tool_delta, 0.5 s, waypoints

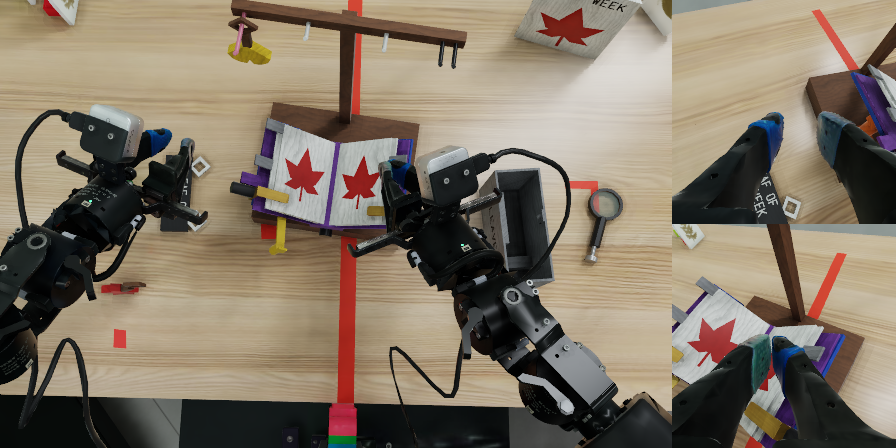R 54 660 206, -44 41 80, 90 21 39, 0. L -170 665 237, 40 51 76, 91 -11 -40, 22. Camera 822, 0 98 22, 100 0 0

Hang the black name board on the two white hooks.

R500500500500500500500 L398470498539448477501
